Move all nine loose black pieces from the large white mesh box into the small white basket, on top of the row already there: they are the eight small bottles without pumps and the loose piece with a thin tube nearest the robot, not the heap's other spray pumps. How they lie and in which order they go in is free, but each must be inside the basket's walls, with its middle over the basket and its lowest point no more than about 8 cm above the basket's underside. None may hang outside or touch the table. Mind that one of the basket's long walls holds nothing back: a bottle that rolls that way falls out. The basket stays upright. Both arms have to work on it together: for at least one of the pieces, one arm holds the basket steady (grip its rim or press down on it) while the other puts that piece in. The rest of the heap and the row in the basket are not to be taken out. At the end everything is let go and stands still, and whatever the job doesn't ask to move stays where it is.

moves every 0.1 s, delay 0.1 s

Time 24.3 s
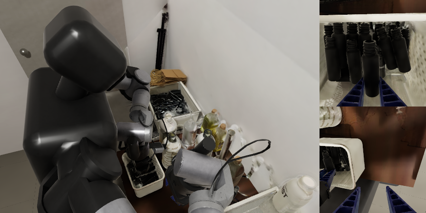C544 R507679326483595526537531412039e509597248 L477707360503600506541504409023e474633421

L493515507
L492508511e502492508
L496503508501499500514e506488506
L500501504501500499512
L500501501500500500508
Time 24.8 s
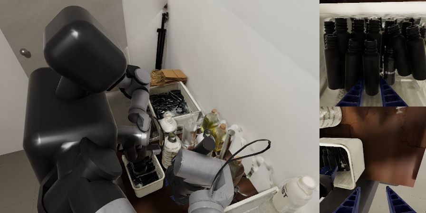C544 R507679326483595526537531412039e509597248 L474713363503600507542505409029e473633423

hold
hold
hold
L503489501
L505478501
L512460500
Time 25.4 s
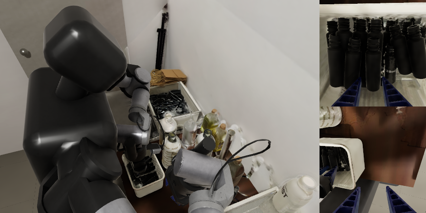C544 R507679326483595526537531412039e509597248 L474710364502600507542506409033e474630424

L513449500
L515451516500496499500e510458516
L512458533501493499500e501454531
L509476553503489498500
L503492561502486499500
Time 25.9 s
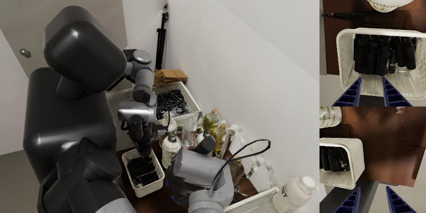C544 R507679326483595526537531412039e509597248 L480689374502600509549507413033e476615433

L498500566502484500500
L498500566503485500500e458480547
L499500566503484501500e457479539
L500501567503483501500
L508502563504478502500
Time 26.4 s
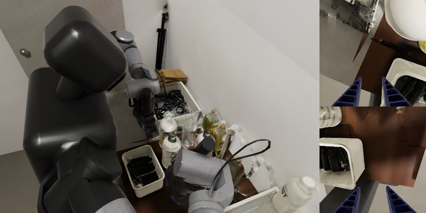C544 R507679326483595526537531412039e509597248 L480688408498599514571511430033e457606456

L514503559505473502500
L521504551505471502500
L523506545505470503500
L525506541505471504500
L525505540504471504500
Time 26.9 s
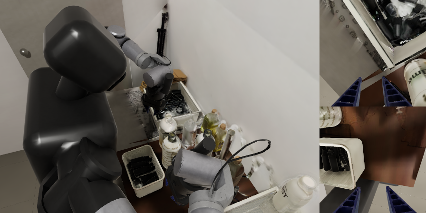C544 R507679326483595526537531412039e509597248 L488690435485597519594520472033e450604460

L525505540504470504500
L525505540503470505500
L522512540502471505500
L519519541502470505500
L503533530502479504500
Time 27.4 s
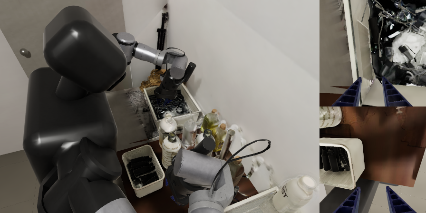C544 R507679326483595526537531412039e509597248 L500695454468594511593529522033e460609453

L491543519501488502500
L486538510501496502500
L489525504
L496512501
L498504500
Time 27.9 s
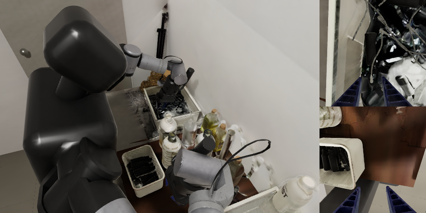C544 R507679326483595526537531412039e509597248 L497710462464593508588531536033e464618447

hold
hold
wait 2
L497512500498501499500
L493524501495503498500
L490527501496502499500
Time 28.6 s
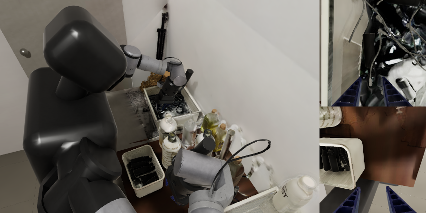C544 R507679326483595526537531412039e509597248 L497714462466594507589530534033e464620446

L492523500
L495518500
L495515501
L497508501500500500477
L498504501499500500477
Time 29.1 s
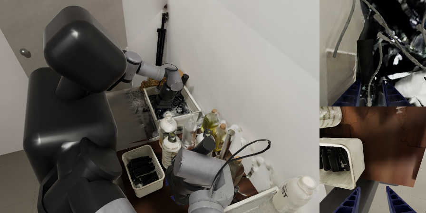C544 R507679326483595526537531412039e509597248 L495723462467594505590530532029e463625444

L496502500499500501487
L496501499500500501488
L499494497500500501488
L501487494500500501488
L506472490
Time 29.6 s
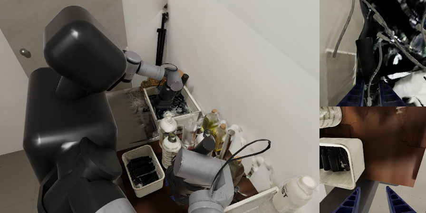C544 R507679326483595526537531412039e509597248 L494722462466594505590530532023e463624445

L510462486
L513457485
L512458485
L510467488
L508477491
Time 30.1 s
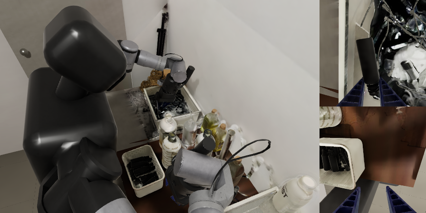C544 R507679326483595526537531412039e509597248 L498703456466594505589531533023e462615450

L504489496
L502496499
hold
hold
L496493491500506499490
L492486483500511497490
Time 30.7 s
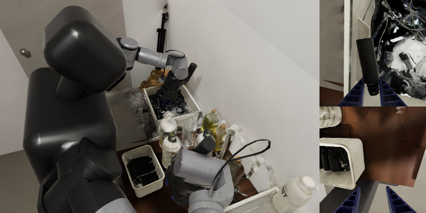C544 R507679326483595526537531412039e509597248 L500699454466594505590530531023e461611451

L487478470499520495490
L483473462498526494490
L481478456498529493490
L481484456498529493490
L480491455497529494490
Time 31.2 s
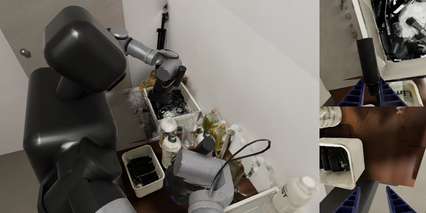C544 R507679326483595526537531412039e509597248 L492688438479597514597522494023e452604459

L481496456496529494490
L480499456495529494490
L479500455495528495490
L481500449495528496490
L485501442494529496490
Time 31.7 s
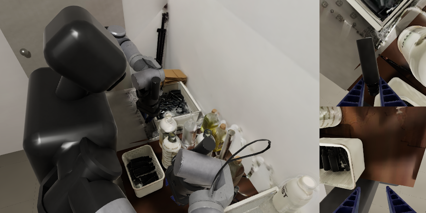C544 R507679326483595526537531412039e509597248 L483687415497599513584509446023e451604459

L492500436494526497490
L497500434495522498490
L501499433496520498490
L501500434496519498490
L503505437496517498490
